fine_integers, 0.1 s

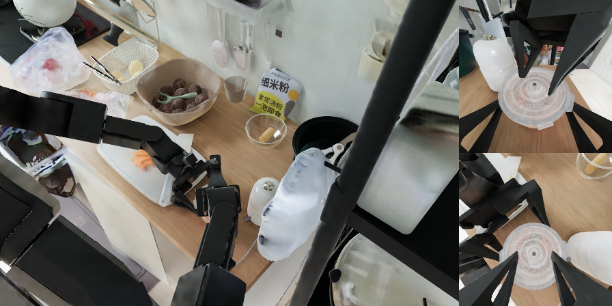R 390 -243 83, 34 43 -84, 76 -65 -2, 55. L 395 -213 54, -2 -97 -26, -100 2 0, 99. Camera 13 -628 940, 47 42 -78, 67 -74 0
39009,-24270,8322,-25345,-11530,-7407,5494,39493,-21288,5380,13814,-14082,10625,9887

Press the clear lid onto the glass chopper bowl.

39937,-25353,12644,-25585,-11226,-7750,9523,39876,-17026,6384,14054,-14031,10631,9998
